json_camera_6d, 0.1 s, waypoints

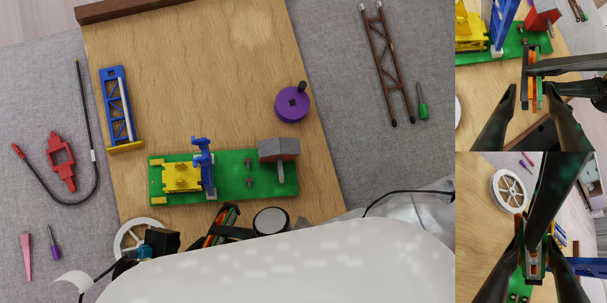R -9 116 657, -87 -11 48, -28 -68 -68, 24. L -21 128 651, 48 -45 76, 87 11 -48, 28. Camera 781, 0 -20 -98
{"right": {"position": [-0.009, 0.116, 0.657], "rotation": [-0.402, 0.723, -0.562, -0.282, -0.681, -0.675], "gripper": 0.024}, "left": {"position": [-0.021, 0.128, 0.651], "rotation": [-0.132, -0.886, -0.444, 0.869, 0.112, -0.482], "gripper": 0.028}}

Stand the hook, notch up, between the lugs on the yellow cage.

{"right": {"position": [-0.009, 0.116, 0.657], "rotation": [-0.413, 0.716, -0.563, -0.285, -0.688, -0.667], "gripper": 0.000}, "left": {"position": [-0.020, 0.126, 0.653], "rotation": [-0.125, -0.881, -0.456, 0.869, 0.125, -0.479], "gripper": 0.029}}
